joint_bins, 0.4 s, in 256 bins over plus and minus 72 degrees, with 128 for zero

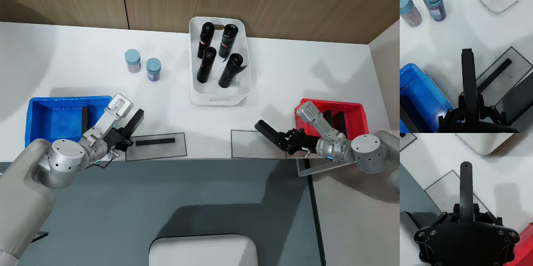R joints 84 52 -107 -84 74 28 14, 526 -172 114, 39 45 -81, 76 -65 0, 20. L joints -73 65 93 -86 -74 30 -13, 523 312 125, 50 -33 -80, -54 -84 0, 21. Camera 298 210 875, 29 -15 -94, -2 -99 15

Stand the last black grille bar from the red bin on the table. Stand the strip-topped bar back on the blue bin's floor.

127 100 122 154 111 113 158 30 132 135 124 133 109 128 147 29
